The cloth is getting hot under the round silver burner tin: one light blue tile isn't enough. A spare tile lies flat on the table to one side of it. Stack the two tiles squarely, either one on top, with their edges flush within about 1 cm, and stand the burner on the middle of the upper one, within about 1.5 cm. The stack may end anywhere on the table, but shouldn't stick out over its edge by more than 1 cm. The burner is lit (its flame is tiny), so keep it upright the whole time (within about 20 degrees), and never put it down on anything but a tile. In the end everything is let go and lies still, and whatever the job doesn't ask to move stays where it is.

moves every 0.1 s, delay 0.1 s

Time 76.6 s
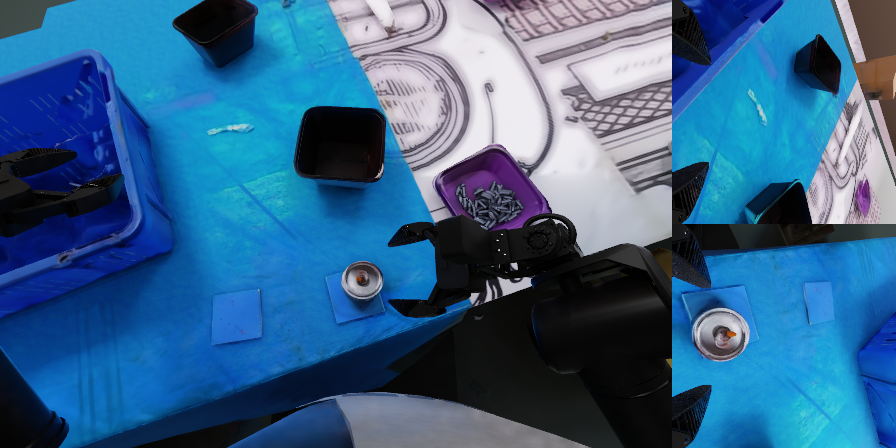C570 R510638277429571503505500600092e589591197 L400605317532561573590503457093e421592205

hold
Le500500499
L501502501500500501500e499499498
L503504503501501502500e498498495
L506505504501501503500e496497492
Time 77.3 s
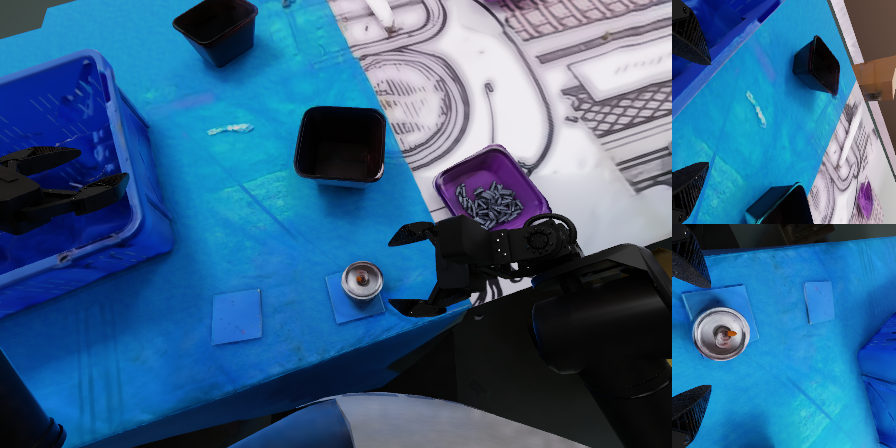C570 R510638277429571503505500600092e590591197 L400606319531560574590507457093e420591203

L513510504501502505500e493493485
L516511504502502505500e493492484
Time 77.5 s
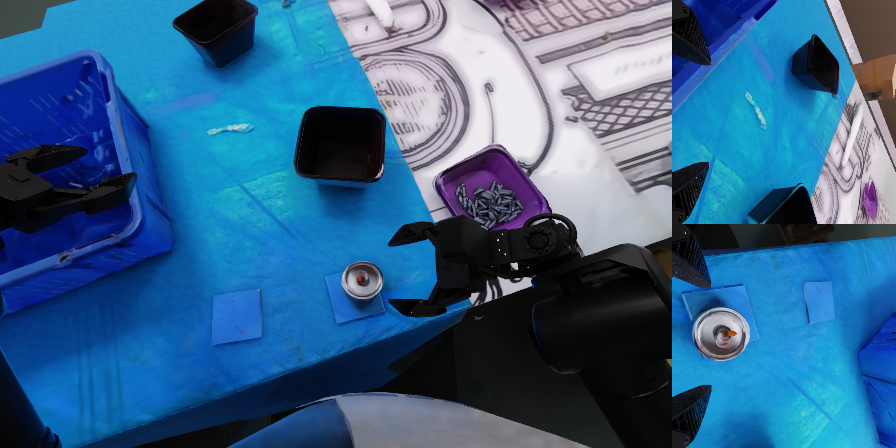C570 R510638277429571503505500600092e590591197 L402608320529561574590510457093e419590201

L519513504502502504500e493491482
L522514502502502503500e492489481
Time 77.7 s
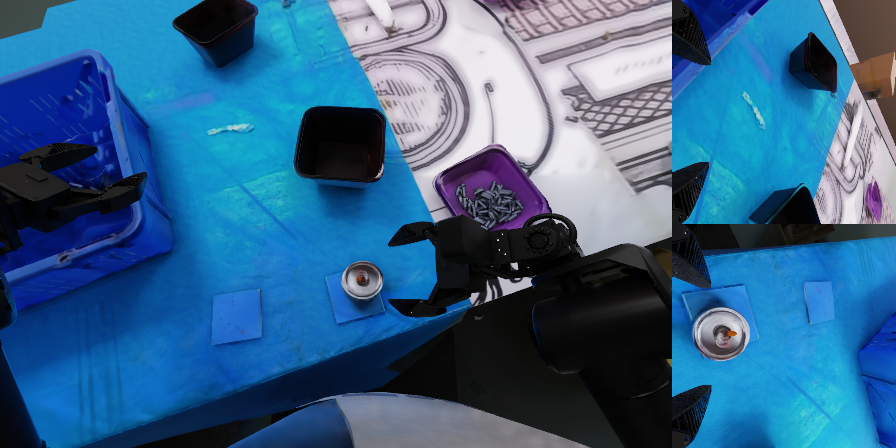C570 R510638277429571503505500600092e590591197 L405610321527560575589514456093e417588197

L525514501503502503500e491488480
L528515498502501502500e491486479
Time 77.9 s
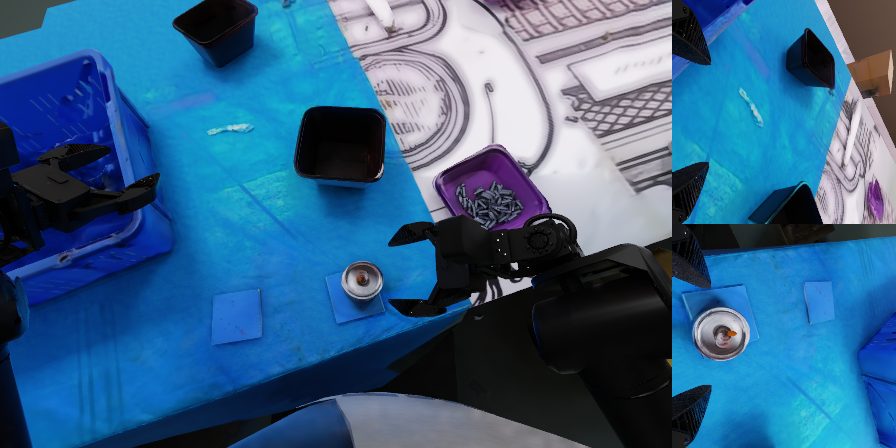C570 R510638277429571503505500600092e590591197 L409612322527559577588517456093e416586194

L530517494502500500500e490485479
L531517492502499499500e490483479
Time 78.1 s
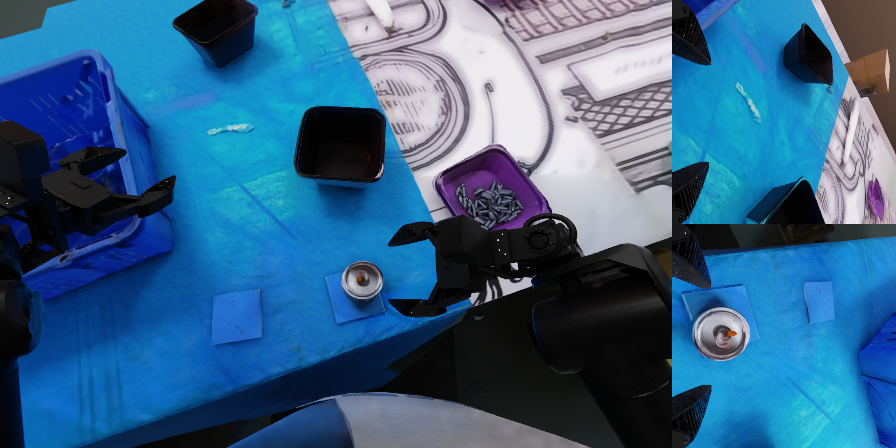C570 R510638277429571503505500600092e590591197 L414614322526557578588519457093e414583190

L530519487500498498500e490482480
L531519484499497497500e490481481
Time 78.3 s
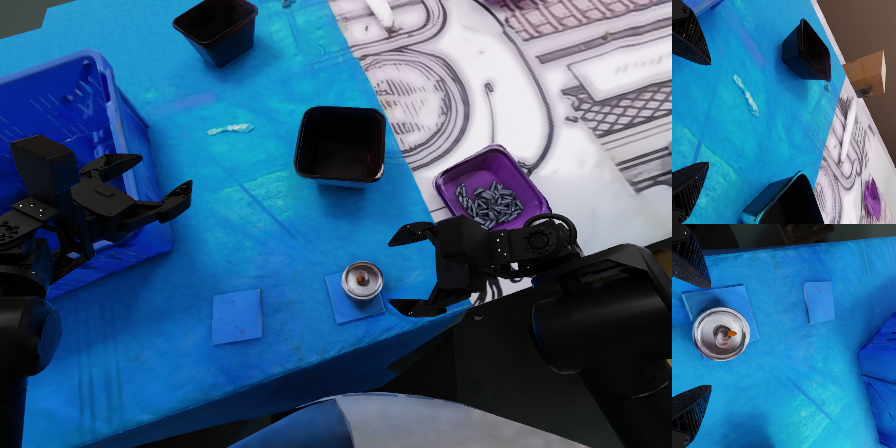C570 R510638277429571503505500600092e590591197 L420618321524555580589519459093e412580186

L530519480499495496500e490480481
L528521475498494495500e491479481
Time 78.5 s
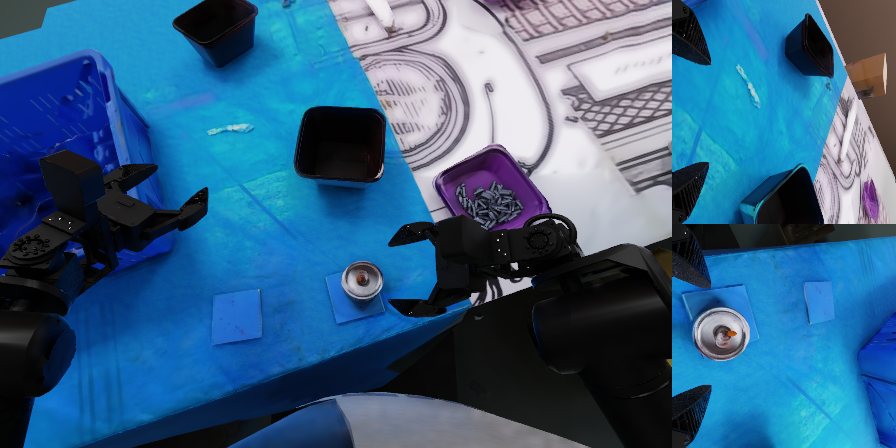C570 R510638277429571503505500600092e590591197 L425621318523554581591517463093e410576182

L525522471496493494500e491479483
L522523467494491494500e491479485
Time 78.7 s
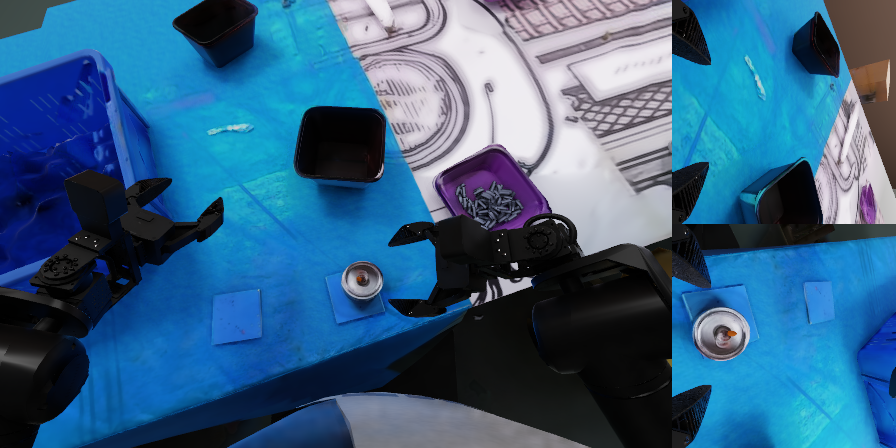C570 R510638277429571503505500600092e590591197 L430625314520555581594513468093e408572178

L518523464493490495500e491479486
L516524460491490495500e491479487
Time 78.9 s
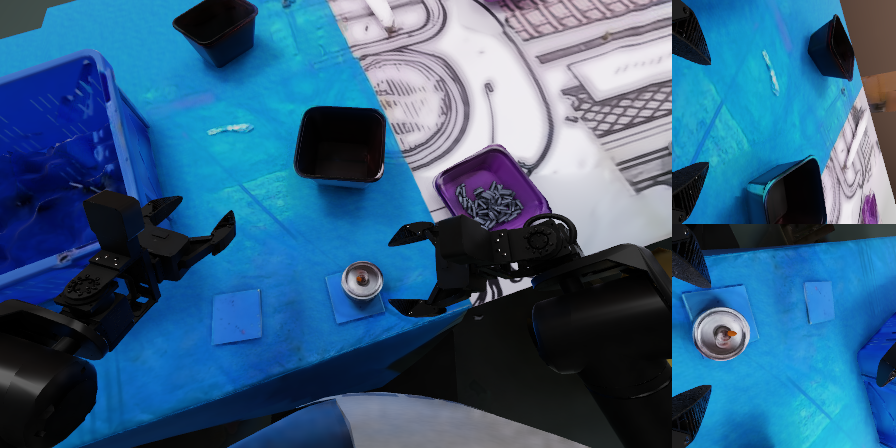C570 R510638277429571503505500600092e590591197 L433629308516557581597508475093e406568175

L513524458490489496500e492479489
L510522456489489497500e492480490
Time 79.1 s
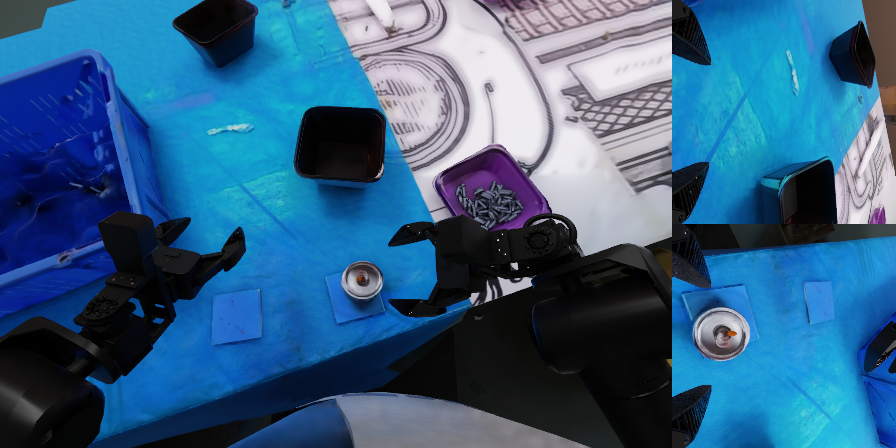C570 R510638277429571503505500600092e590591197 L436634300511561578599504484093e405564173

L509522453489489497500e493480491
L506520454489490497500e494481492
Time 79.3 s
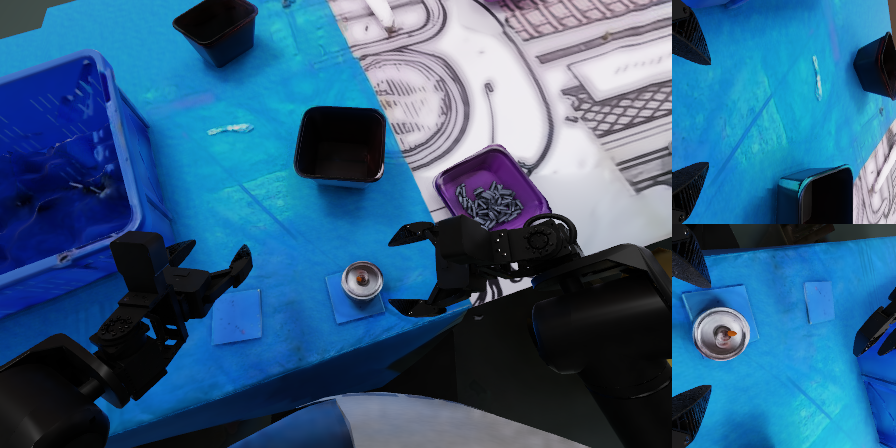C570 R510638277429571503505500600092e590591197 L437638291505567574600501492093e403560171

L505519453488490498500e494483493
L502515457488491499500e495485495
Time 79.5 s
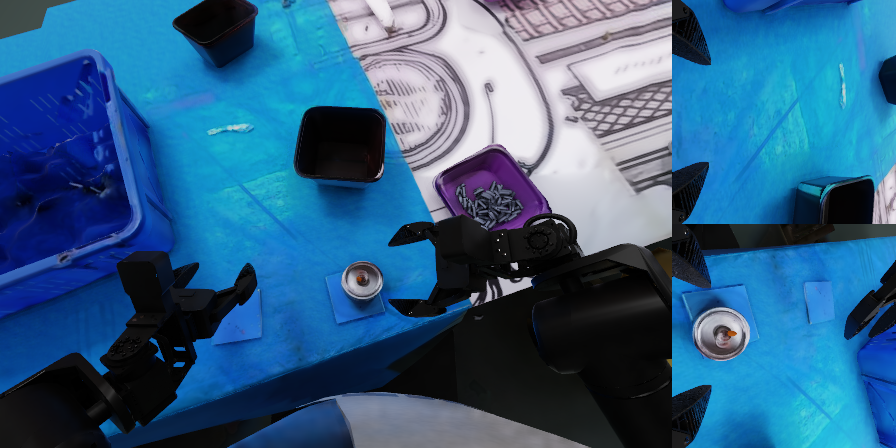C570 R510638277429571503505500600092e590591197 L437642282500573569600499501093e402556170

L503513460489493499500e495486496
L501510465491494500500e496488497
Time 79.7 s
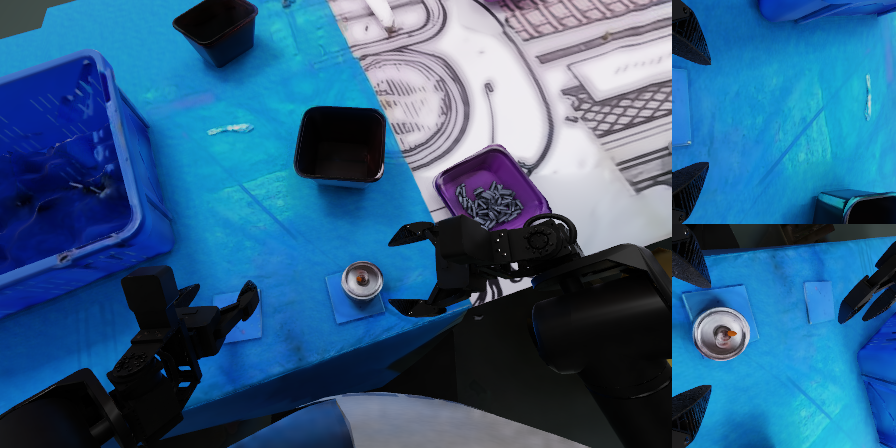C570 R510638277429571503505500600092e590591197 L437645274497578562600499507093e401553169

L501508470493495500500e497490497
L501505478495496500500e498493498
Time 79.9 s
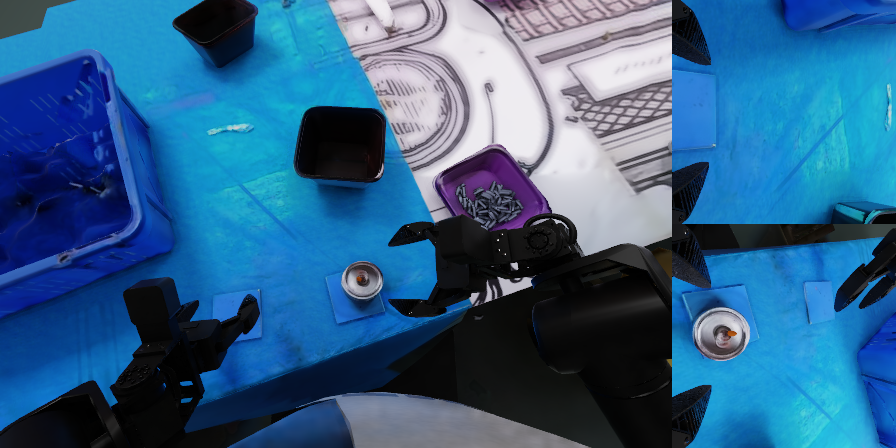C570 R510638277429571503505500600092e590591197 L437647267494581558599499512093e400551168

L502503487496498500500e499497500
L502501495e499499500
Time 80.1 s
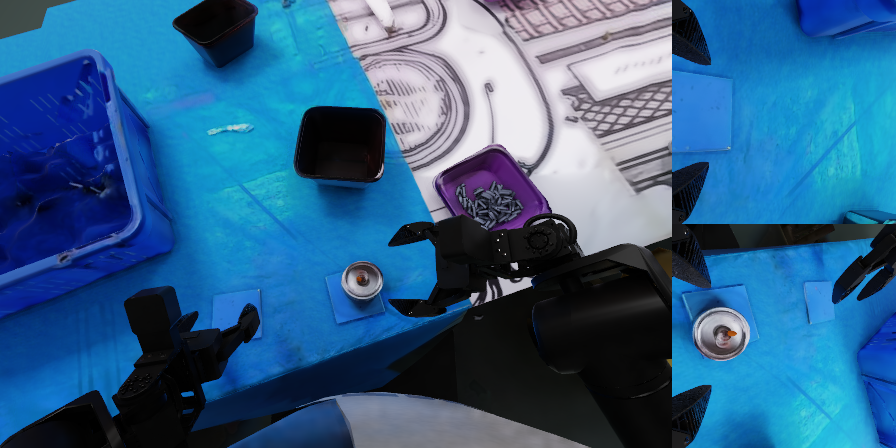C570 R510638277429571503505500600092e590591197 L437648263492583555599500514093e400550168

hold
hold
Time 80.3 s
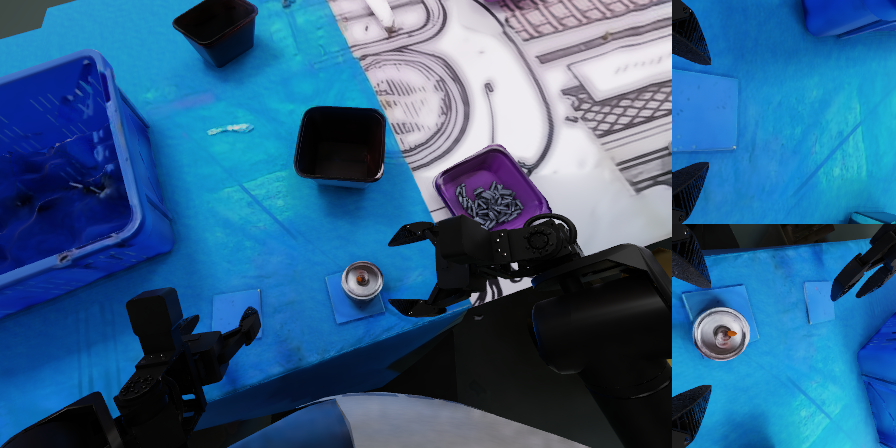C570 R510638277429571503505500600092e590591197 L438648262492584554599500514093e400550168

hold
hold
R497506500 L500503505498500500462
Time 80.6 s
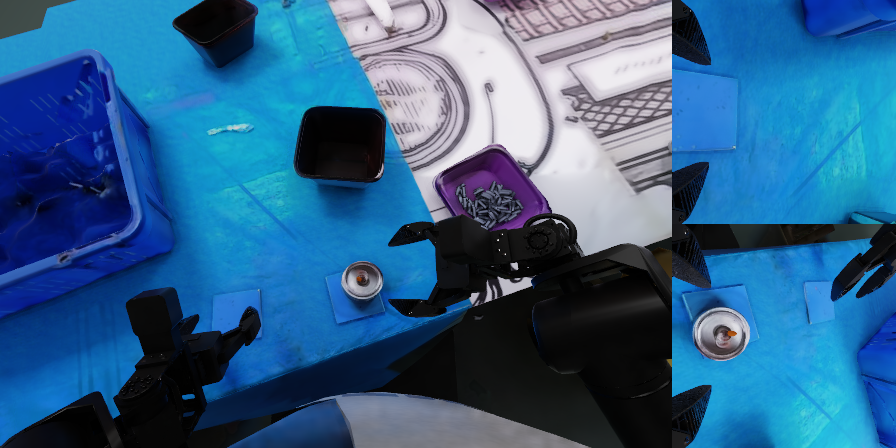C570 R510638277429571503505500600092e590591197 L438648262492584554599500514093e400550168

R495512499 L499506510496500499462
R493515498 L496506515496500500467
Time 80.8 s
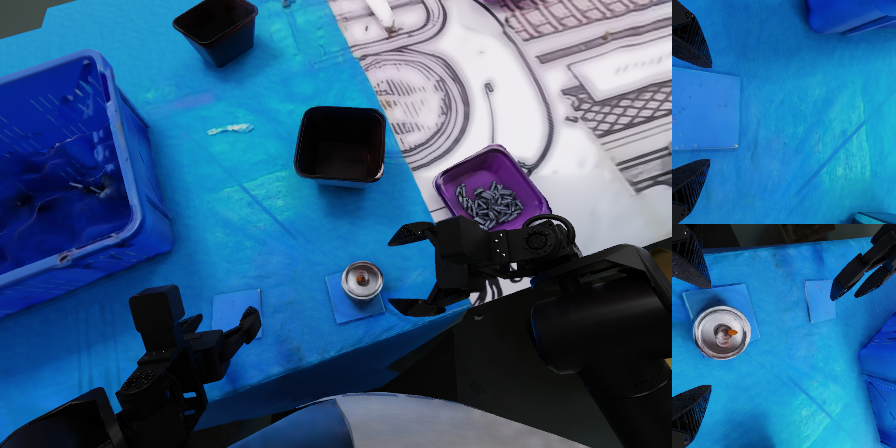C570 R510640277429571504505500600092e589591197 L438649263493586551599499514080e400552169

R494511498 L495505513497500501484
R494510498 L496505513496501500500
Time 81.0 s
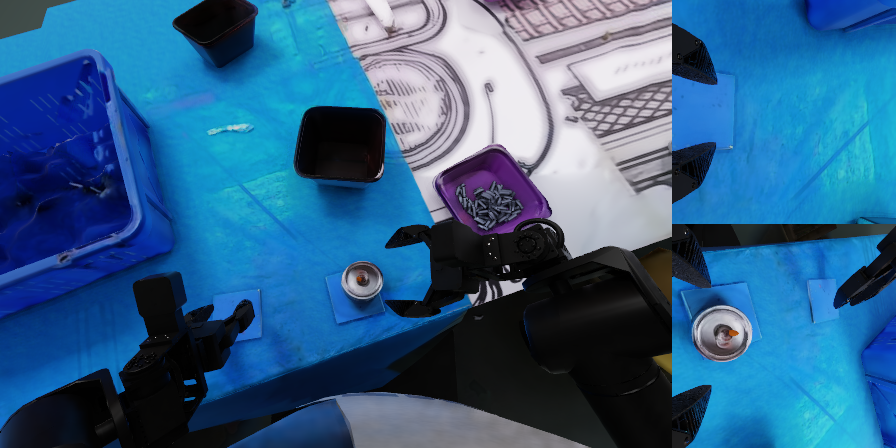C570 R509642277430571503505500600092e589591197 L438650265493587549599500514057e399555172

R494512499 L496507512495501499500
R493514499 L494507516496500500500
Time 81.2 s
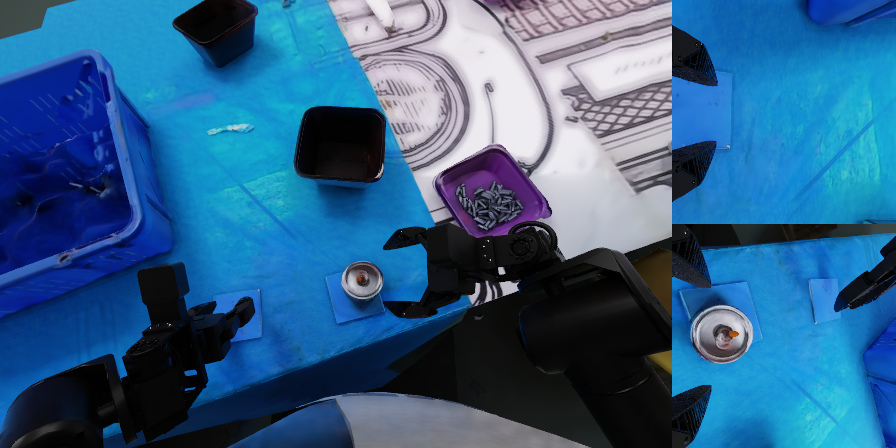C570 R508644277430571504505500600092e588591197 L438652267495589545599499514056e398558175

R494510499 L495506512497500501500
R493509500 L497506512496500500500
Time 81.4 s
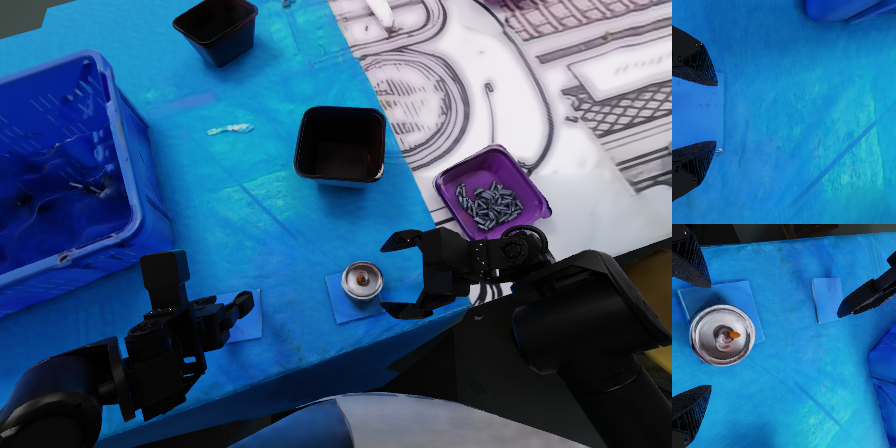C570 R507647277430571503505500600092e588592197 L437653269494590542599500514056e397561179

R491511500 L498508511495500499500
R490513500 L496508515495500500500
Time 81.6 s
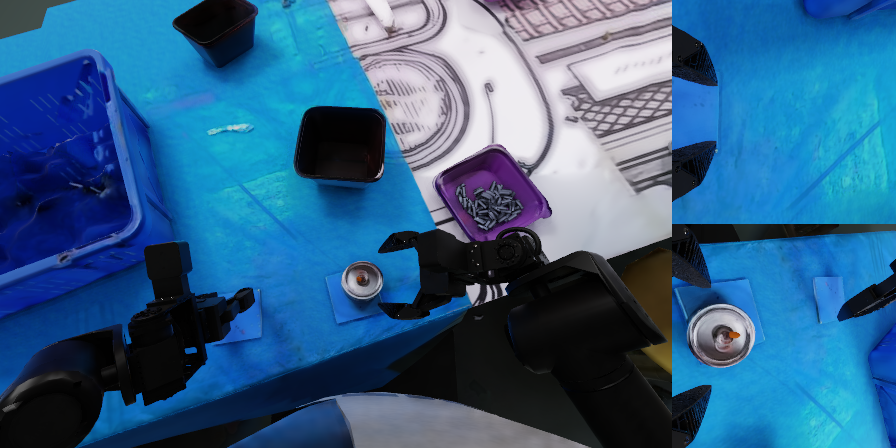C570 R506649277430571503505500600092e587592197 L437654271495592539599499514056e397564182

R492509500 L497507510496501500500
R492508500 L498509509
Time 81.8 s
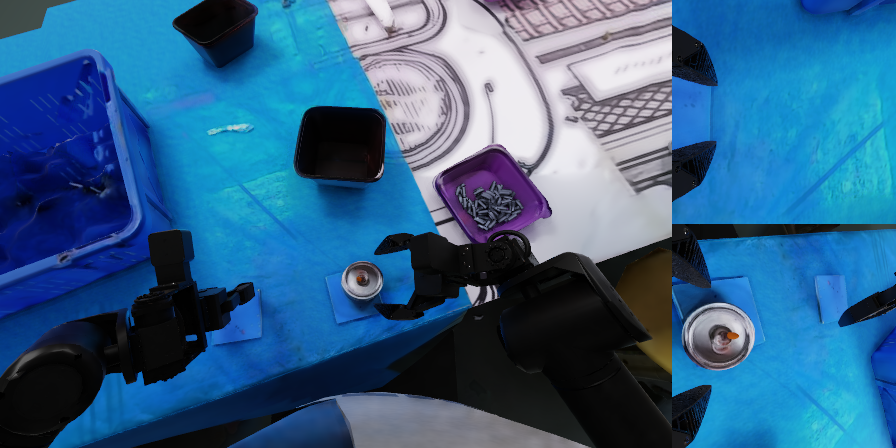C570 R504652276430571503505501600092e586592197 L436656273496593536599500513056e396566186

R490508501 L498513505499500500500
R488510500 L499515504
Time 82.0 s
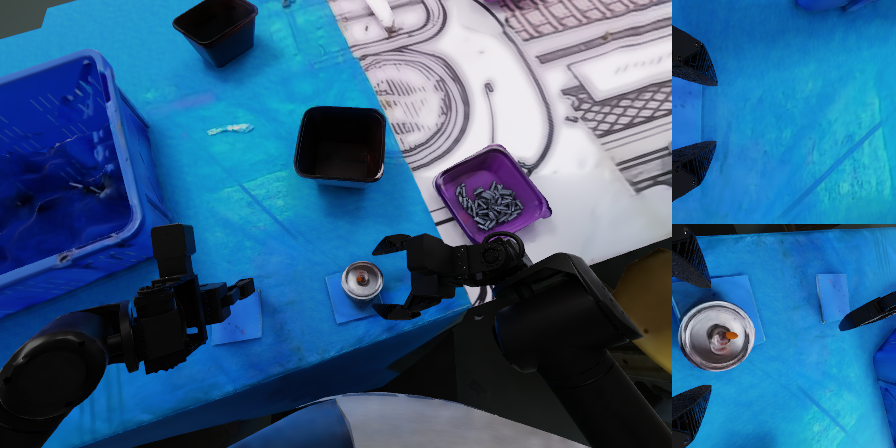C570 R503653276430571503505500600092e585593198 L436657275496593535599500513056e396568189

R491507501 L500511503
R492506500e502501506 L501509500
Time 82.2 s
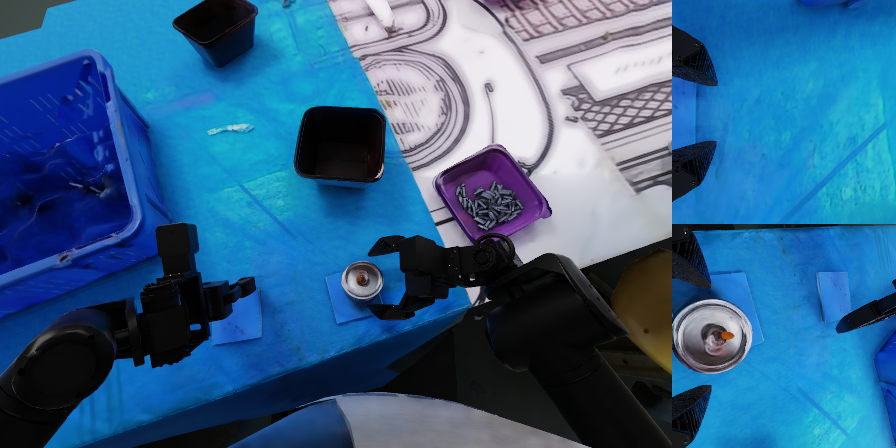C570 R501655276430571503505501600092e584593198 L435660276495594535599500513056e396569190

R492506501e502501507 L500508499
R492508500 L500508498
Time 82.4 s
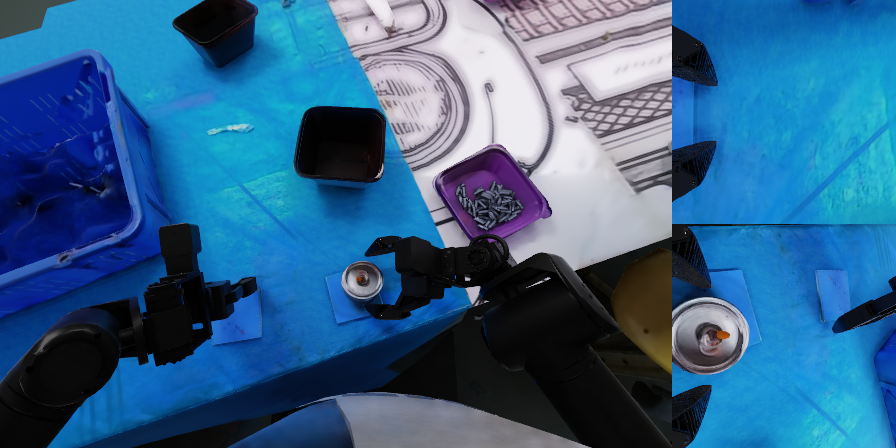C570 R500656277429571504505500600092e584593199 L435661276496594535599500513056e397569190

R491508500 L500507498
R493504501 L501505494
